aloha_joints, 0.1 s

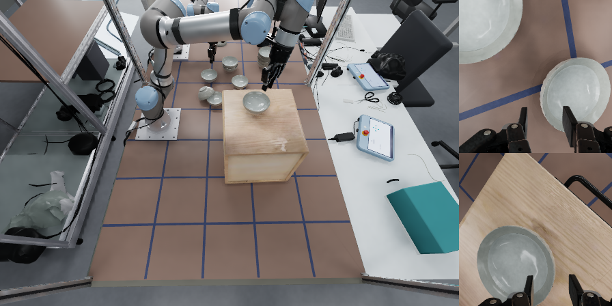R joints 72 -69 53 -67 -105 -151, 590 -495 420, -20 -21 -96, 67 68 -29, 39. L joints -99 -86 -134 -52 72 5, 324 102 107, -7 -29 -95, -23 -93 30, 39. Camera 415 -1128 997, 2 48 -88, 100 -1 2
[-1.736, -1.493, -2.338, -0.907, 1.254, 0.085, 0.44, 1.264, -1.207, 0.925, -1.168, -1.838, -2.640, 0.44]

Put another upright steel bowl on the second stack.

[-1.767, -1.535, -2.370, -0.825, 1.252, 0.054, 0.45, 1.264, -1.207, 0.925, -1.168, -1.838, -2.640, 0.45]
